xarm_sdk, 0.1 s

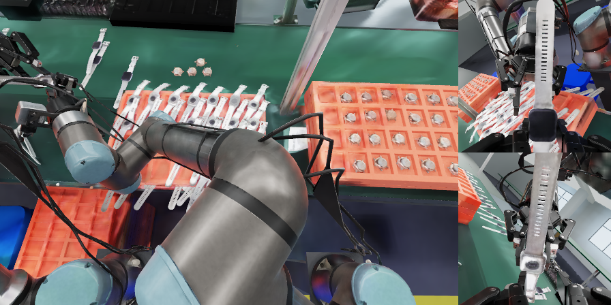R 458 443 262, 77 61 -20, 58 -53 62, 40. L 480 486 261, -45 -77 -45, -58 63 -51, 35. Camera 76 -5 737, 39 1 -92, 1 -100 -1
right.set_servo_cartesian([458.2, 442.8, 261.7, 107.6, -49.3, 114.7])
right.set_gripper_position(384)
left.set_servo_cartesian([480.0, 486.1, 260.9, -131.5, -46.9, -177.1])
left.set_gripper_position(340)

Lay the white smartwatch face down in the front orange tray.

right.set_servo_cartesian([426.9, 458.5, 276.9, 100.5, -58.8, 120.4])
left.set_servo_cartesian([480.0, 486.0, 261.0, -131.4, -46.9, -177.1])
left.set_gripper_position(102)
